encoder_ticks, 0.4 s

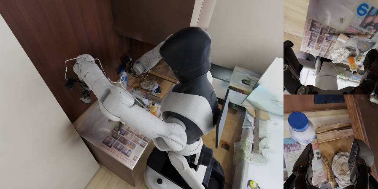R joints -125 98 90 -97 98 22 -7, 586 -294 233, 68 -37 -63, -23 -93 29, 68. L joints -48 -73 46 -55 -52 43 -80, 550 207 378, 13 5 -99, 37 -93 0, 117. Camera -55 583 1099, 34 -57 -74, -86 -52 0
626,3164,3075,945,3161,2299,1970,68,1501,1212,2574,1418,1454,2540,1136,117

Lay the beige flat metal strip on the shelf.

562,3152,2974,707,3038,2054,1923,68,1501,1212,2574,1418,1454,2540,1136,118
